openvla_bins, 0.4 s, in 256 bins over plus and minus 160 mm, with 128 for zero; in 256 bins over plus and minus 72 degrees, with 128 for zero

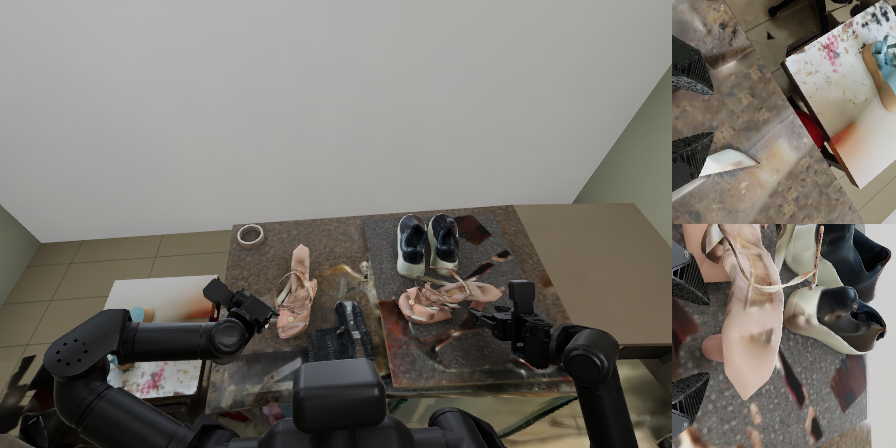R 427 246 981, -4 -6 100, 100 -3 4, 63. L -274 317 992, -32 48 82, 49 -66 58, 37. Camera 1009, -1 -66 -75

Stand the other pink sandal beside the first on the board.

71 108 77 128 117 114 173 128 128 128 128 128 128 102
